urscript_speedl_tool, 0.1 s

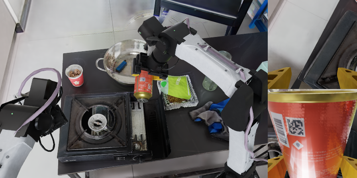R 41 631 486, -31 94 17, 95 31 0, 66. L -272 616 286, -30 87 38, 80 2 59, 59. Camera 826, 0 83 56, 100 0 0

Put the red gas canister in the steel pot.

speedl(in_tool([0.139, -0.024, 0.033, 0.24, 0.30, 0.34]), a=5) # right
rq_move(93) # right
speedl(in_tool([-0.006, 0.072, 0.018, 0.04, -0.01, -0.08]), a=5) # left
rq_move(93) # left
